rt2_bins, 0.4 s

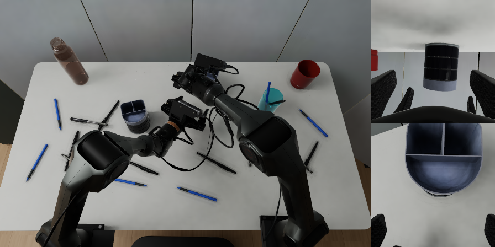R 474 -70 108, 43 -15 -89, -37 -93 -3, 99. L 423 -50 66, 76 -52 -38, 54 84 -6, 98. Camera 11 -8 863, 40 -1 -92, -3 -100 0

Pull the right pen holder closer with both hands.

0 128 128 127 128 128 128 3 135 125 119 129 123 129 3
